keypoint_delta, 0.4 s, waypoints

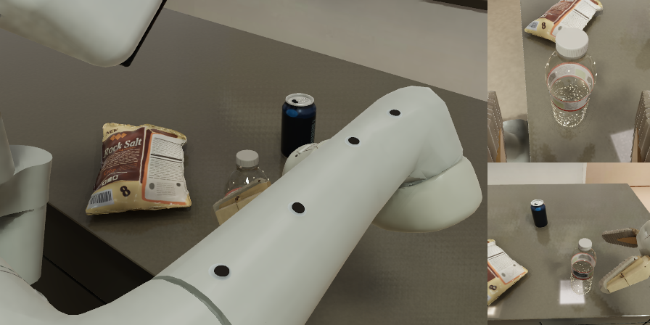R 27 413 626, -47 55 69, 82 -1 57, 132. Camera 575, 0 50 87, 100 0 0

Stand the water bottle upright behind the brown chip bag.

R512528481500486513495488503
